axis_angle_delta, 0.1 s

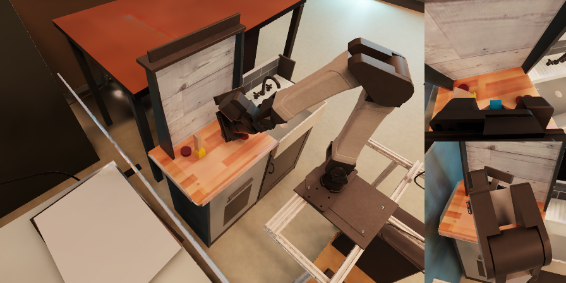R 338 110 93, 74 -16 -65, -21 -98 0, 25. Camera -52 532 735, 48 -43 -76, -67 -74 0

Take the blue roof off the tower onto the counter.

position: 0.5 -0.6 -6.4; rotation: -0.17 0.31 0.93 9.7; gripper: 0.0
